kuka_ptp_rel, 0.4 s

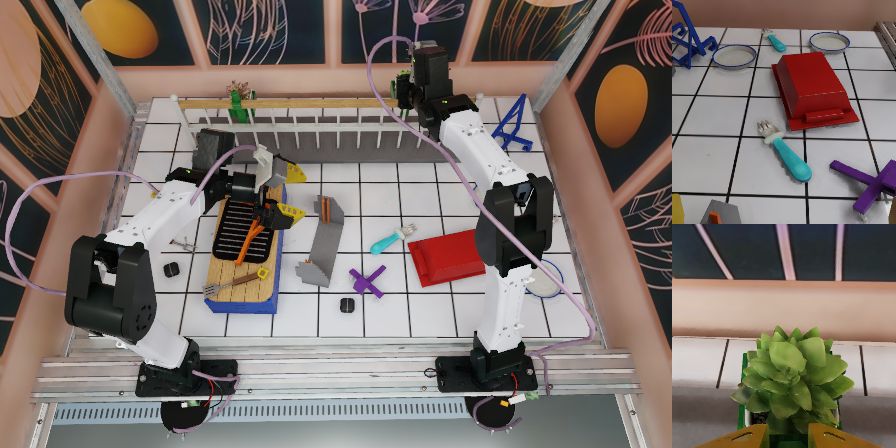R joints 15 117 106 -20 10 7, 582 -178 235, 86 5 -51, 5 -100 -1, 15. L joints -15 91 63 -22 68 47, 306 68 210, 0 -96 -29, -100 0 1, 73. Camera -164 1 945, 48 0 -88, -1 -100 0

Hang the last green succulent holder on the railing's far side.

R: PTP_REL {A1 0.32, A2 -0.67, A3 -4.07, A4 2.31, A5 0.19, A6 0.16}
R: GRIP(0.3)
L: GRIP(74.4)
